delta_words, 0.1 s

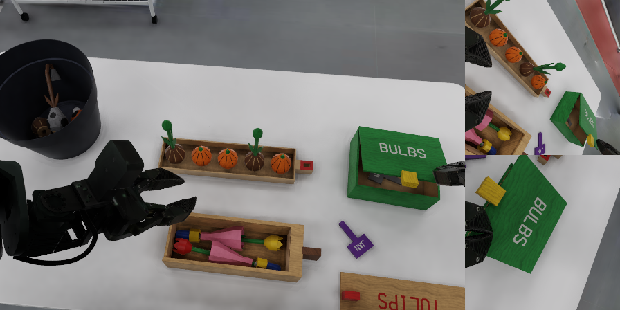R 385 698 299, -15 89 43, 94 0 33, 0. L -82 666 249, 61 67 42, 57 0 -82, 34. Camera 831, 0 90 43, 100 0 0

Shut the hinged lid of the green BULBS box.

R left 1 down 19 near 7 tipaway 0 L right 0 close 1
